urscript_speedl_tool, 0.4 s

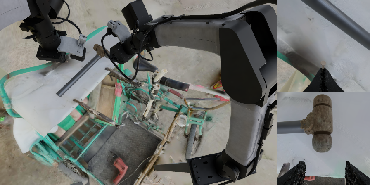R -36 522 397, -54 81 23, 59 17 79, 49. L -221 495 339, -1 100 4, -2 4 -100, 3. Camera 564, 9 90 42, 100 -9 0

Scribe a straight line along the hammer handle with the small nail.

speedl(in_tool([0.000, 0.000, 0.000, 0.00, 0.00, 0.00]), a=5) # right
rq_move(120) # right
speedl(in_tool([-0.020, 0.031, -0.016, 0.04, 0.43, -0.52]), a=5) # left
rq_move(255) # left
